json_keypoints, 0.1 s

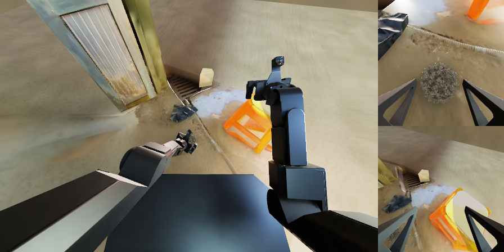R 618 -265 425, 86 -7 -50, -1 -99 12, 99. L 545 20 21, 57 -48 -67, -64 -77 1, 94. Base. Camera 216 25 793, 49 1 -87, 1 -100 0
{"right": {"points": [514.3, -256.4, 485.1, 618.3, -205.9, 417.5, 616.8, -324.0, 431.6]}, "left": {"points": [476.7, 78.1, 101.0, 508.1, -23.3, 21.1, 581.4, 63.9, 20.5]}, "base": [0.0, 0.0, 0.000]}

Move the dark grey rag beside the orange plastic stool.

{"right": {"points": [514.1, -256.4, 483.6, 617.8, -205.9, 415.6, 616.4, -323.9, 429.6]}, "left": {"points": [476.6, 78.1, 98.8, 508.1, -22.9, 18.7, 580.9, 63.7, 18.1]}, "base": [0.0, 0.0, 0.001]}
